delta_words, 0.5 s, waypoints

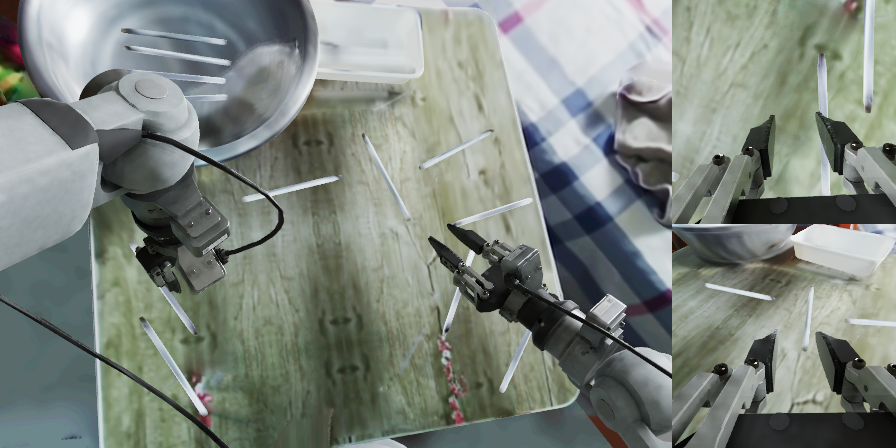R 342 759 227, -53 49 69, 80 1 61, 34. L 14 814 164, 16 96 -21, -78 0 -62, 34. Camera 848, 24 93 29, 97 -25 0

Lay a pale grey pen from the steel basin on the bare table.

R left 100 down 20 away 50 tipnear 10 ccw 39 tipright 18 close 1 L left 30 up 10 near 6 cw 1 close 1
